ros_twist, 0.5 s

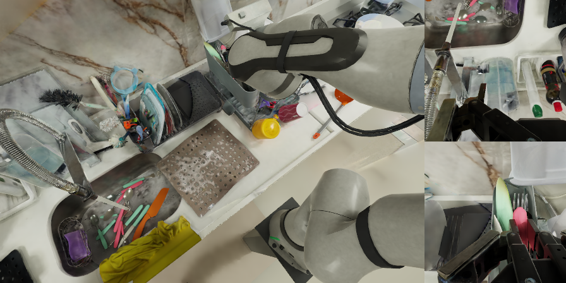R 573 -424 533, 78 4 -63, 4 -100 -3, 17. L 346 352 594, 48 2 -88, 2 100 3, 88. Camera 131 -47 1014, 36 -26 -90, -58 -81 0

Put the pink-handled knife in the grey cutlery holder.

right_twist: {linear: {x: 0.000, y: 0.000, z: 0.003}, angular: {x: 0.00, y: 0.00, z: 0.00}}
right_gripper: {position: 0.000}
left_twist: {linear: {x: 0.000, y: 0.000, z: 0.000}, angular: {x: 0.00, y: 0.00, z: 0.00}}
left_gripper: {position: 0.088}
